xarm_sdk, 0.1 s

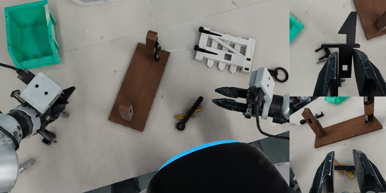R 195 -164 122, 55 76 -34, 71 -64 -29, 23. L 268 182 175, 42 -41 -81, -80 -58 -12, 16. Camera 91 48 675, 27 -8 -96, -30 -95 0
right.set_servo_cartesian([194.8, -163.9, 121.8, -139.8, -63.2, 10.9])
right.set_gripper_position(237)
left.set_servo_cartesian([268.2, 182.4, 174.9, -171.4, -34.7, -59.0])
left.set_gripper_position(166)

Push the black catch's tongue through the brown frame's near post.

right.set_servo_cartesian([199.5, -154.7, 121.7, -137.7, -63.1, 9.0])
right.set_gripper_position(225)
left.set_servo_cartesian([261.5, 128.8, 187.0, -157.2, -38.6, -76.6])
left.set_gripper_position(0)
